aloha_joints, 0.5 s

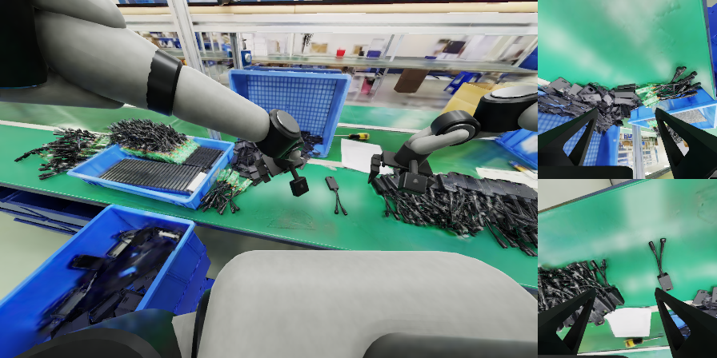R joints -68 89 -64 -115 -18 -47 -69, 369 -295 146, 0 -1 -100, 42 91 -1, 89. L joints -103 36 -99 -122 -17 28 -68, 424 46 143, 38 25 -89, -55 84 0, 89. Torso joints 520. Base. Camera 62 61 482, 70 0 -72, 1 -100 0
[-1.804, 0.626, -1.726, -2.129, -0.289, 0.487, -1.179, 0.99, -1.191, 1.552, -1.123, -2.011, -0.317, -0.815, -1.198, 0.99, 0.520, 0.000, 0.000, 0.000]

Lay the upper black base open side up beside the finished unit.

[-1.804, 0.626, -1.726, -2.129, -0.289, 0.487, -1.179, 0.99, -1.191, 1.552, -1.123, -2.011, -0.317, -0.815, -1.198, 0.99, 0.520, 0.024, 0.000, 0.013]
